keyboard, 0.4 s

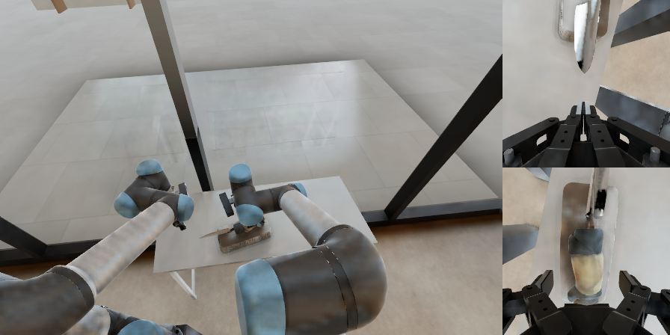R -53 859 484, 0 100 0, -40 0 92, 78. L -302 829 436, 19 95 -23, 37 -29 -88, 1. Camera 1021, -2 75 66, 100 3 0

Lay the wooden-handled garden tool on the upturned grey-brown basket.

R> s1 L> x1
